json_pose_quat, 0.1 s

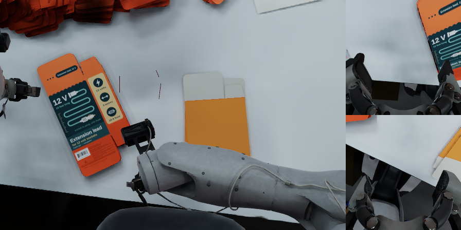R 258 44 85, -3 12 -99, 46 -88 -12, 109. L 409 396 122, 15 2 -99, 13 -99 -1, 112. Camera 193 -2 1316, 17 2 -98, 13 -99 0
{"right": {"position": [0.258, 0.044, 0.085], "rotation": [0.063, -0.969, -0.239, 0.002], "gripper": 0.109}, "left": {"position": [0.409, 0.396, 0.122], "rotation": [0.008, -0.995, -0.064, -0.076], "gripper": 0.112}}

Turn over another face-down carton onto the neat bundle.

{"right": {"position": [0.254, 0.035, 0.083], "rotation": [0.068, -0.965, -0.252, -0.001], "gripper": 0.108}, "left": {"rotation": [0.008, -0.995, -0.063, -0.076], "gripper": 0.113}}
